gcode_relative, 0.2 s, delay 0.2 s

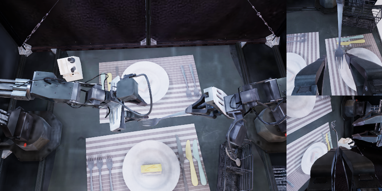R -31 -100 304, 3 81 -59, 3 59 81, 2. L -15 30 282, 1 -81 -58, -100 -1 1, 33. Camera -275 29 933, 43 0 -90, -3 -100 -2

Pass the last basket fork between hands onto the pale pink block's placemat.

T1 G91 G1 X1.9 Y4.4 Z-3.0 A0.4 B-0.2 C0.3 S0.0
T2 G91 G1 X-1.0 Y0.2 Z-0.3 A0.0 B0.0 C0.0 S34.0
